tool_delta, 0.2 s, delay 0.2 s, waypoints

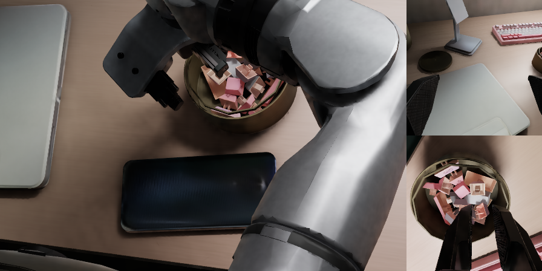R -143 632 305, -6 100 4, -65 -7 75, 17. L -459 518 231, 51 26 82, 86 -3 -52, 82. Camera 708, -22 92 32, 97 23 0

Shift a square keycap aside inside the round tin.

R501497508502500499498 L500500500
